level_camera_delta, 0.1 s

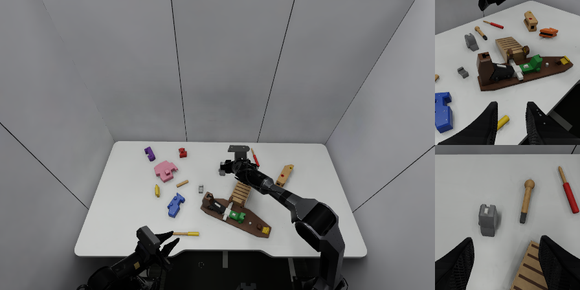R 97 794 546, -5 74 67, 100 3 5, 54. L -126 751 226, 62 45 64, 72 -1 -69, 22. Camera 970, 2 77 63, 100 -2 0

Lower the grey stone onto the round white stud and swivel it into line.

R486524519501505498501 L500503498501501500499
